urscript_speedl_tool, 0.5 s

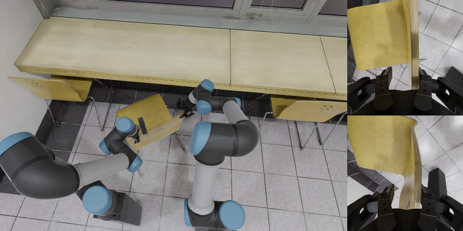R 38 1147 670, -51 85 -11, 58 25 -78, 42. L -223 1147 525, 2 96 27, 33 25 -91, 42. Camera 1213, 0 87 49, 100 0 0

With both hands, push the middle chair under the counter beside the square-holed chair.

speedl(in_tool([-0.025, -0.061, 0.031, 0.05, 0.03, 0.09]), a=5) # right
rq_move(130) # right
speedl(in_tool([-0.063, -0.080, 0.016, 0.00, 0.03, 0.11]), a=5) # left
rq_move(128) # left
